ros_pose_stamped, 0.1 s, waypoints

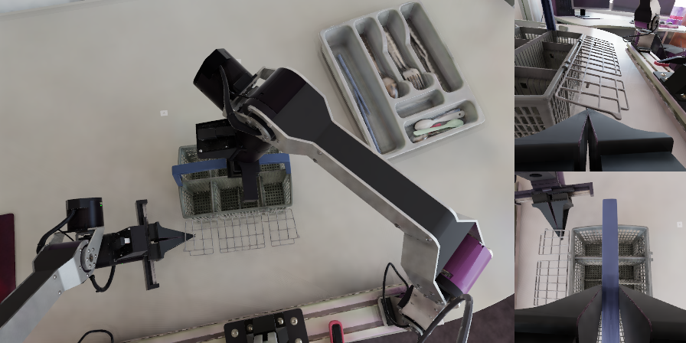R 317 1 214, 4 31 -95, 100 -8 1, 15. L 218 114 93, 2 -89 -45, -100 -3 2, 0. Camera 151 -11 761, 25 -5 -97, -19 -98 0
right_pose: {position: {x: 0.3172, y: 0.0013, z: 0.2144}, orientation: {x: -0.726, y: -0.670, z: -0.120, w: 0.102}}
right_gripper: {position: 0.0155}
left_pose: {position: {x: 0.2181, y: 0.1142, z: 0.0931}, orientation: {x: 0.614, y: -0.588, z: 0.371, w: 0.373}}
left_gripper: {position: 0.0000}

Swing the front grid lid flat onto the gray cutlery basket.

right_pose: {position: {x: 0.3169, y: 0.0016, z: 0.2125}, orientation: {x: -0.727, y: -0.669, z: -0.114, w: 0.103}}
right_gripper: {position: 0.0000}
left_pose: {position: {x: 0.2033, y: 0.1119, z: 0.1291}, orientation: {x: 0.610, y: -0.598, z: 0.367, w: 0.368}}
